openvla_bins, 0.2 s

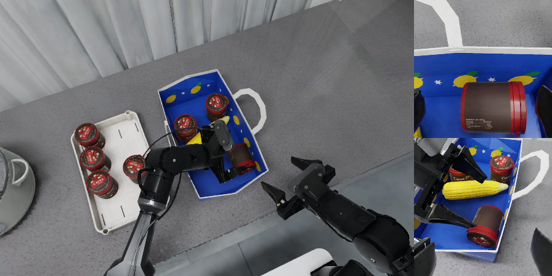R 161 78 613, -52 -38 76, 78 -58 24, 79. L 69 31 731, 73 -9 68, 35 90 -25, 92. Camera 793, -1 -41 -91

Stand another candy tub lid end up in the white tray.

128 128 128 128 128 128 205 128 128 128 128 128 128 237
